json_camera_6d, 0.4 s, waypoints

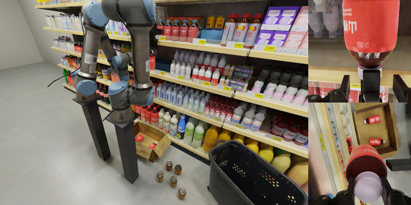R -23 -425 1135, -1 84 54, -72 37 -59, 33. L -45 -416 1115, 71 -43 55, -70 -39 60, 54. Camera 1298, 0 -84 -54
{"right": {"position": [-0.023, -0.425, 1.135], "rotation": [0.698, 0.390, -0.600, -0.716, 0.373, -0.590], "gripper": 0.033}, "left": {"position": [-0.045, -0.416, 1.115], "rotation": [0.042, 0.812, 0.582, -0.703, -0.390, 0.595], "gripper": 0.054}}

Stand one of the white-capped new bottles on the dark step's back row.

{"right": {"position": [-0.023, -0.425, 1.135], "rotation": [0.699, 0.389, -0.600, -0.715, 0.373, -0.591], "gripper": 0.000}, "left": {"position": [-0.022, -0.426, 1.134], "rotation": [0.040, 0.813, 0.580, -0.703, -0.390, 0.595], "gripper": 0.054}}
